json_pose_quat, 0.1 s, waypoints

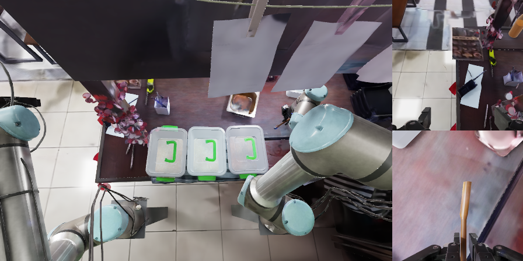R 451 -461 108, 1 -3 -100, -87 -50 0, 17. L 366 557 523, 46 -1 -89, 0 -100 1, 88. Camera 47 20 1094, 35 0 -94, -2 -100 0
{"right": {"position": [0.451, -0.461, 0.108], "rotation": [0.010, 0.865, -0.502, 0.013], "gripper": 0.017}, "left": {"position": [0.366, 0.557, 0.523], "rotation": [0.005, 0.972, 0.002, 0.236], "gripper": 0.088}}

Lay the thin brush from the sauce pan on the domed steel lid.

{"right": {"position": [0.421, -0.480, 0.108], "rotation": [0.009, 0.853, -0.521, 0.016], "gripper": 0.000}}
